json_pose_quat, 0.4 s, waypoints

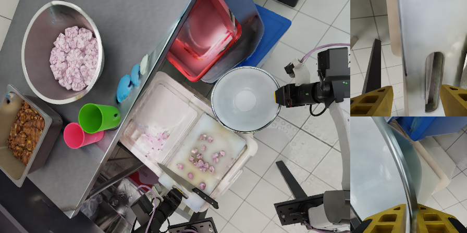R 418 -265 115, 19 59 -78, -19 -76 -62, 7. L 166 240 25, 12 -23 -97, 54 -80 26, 47. Camera 422 -157 869, 7 31 -95, -34 -88 -32
{"right": {"position": [0.418, -0.265, 0.115], "rotation": [0.324, -0.936, 0.125, -0.061], "gripper": 0.007}, "left": {"position": [0.166, 0.240, 0.025], "rotation": [0.127, 0.949, 0.288, 0.025], "gripper": 0.047}}

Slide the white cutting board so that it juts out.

{"right": {"position": [0.438, -0.302, 0.066], "rotation": [0.324, -0.936, 0.114, -0.074], "gripper": 0.000}, "left": {"position": [0.170, 0.240, 0.020], "rotation": [0.126, 0.948, 0.292, 0.031]}}
